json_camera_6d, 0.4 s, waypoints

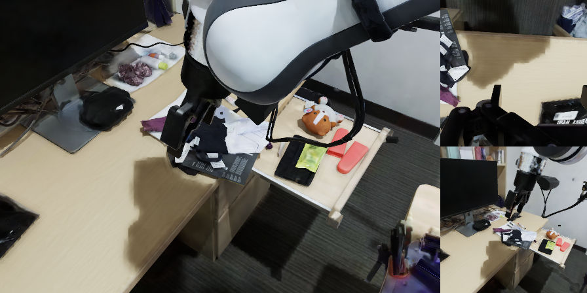R -46 -14 607, -25 63 73, -47 58 -66, 87. Camera 763, 0 -67 -75
{"arm": {"position": [-0.046, -0.014, 0.607], "rotation": [0.844, 0.514, -0.152, -0.472, 0.579, -0.664], "gripper": 0.087}}

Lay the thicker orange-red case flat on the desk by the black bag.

{"arm": {"position": [0.054, -0.008, 0.725], "rotation": [0.541, 0.677, -0.499, -0.823, 0.302, -0.482], "gripper": 0.087}}
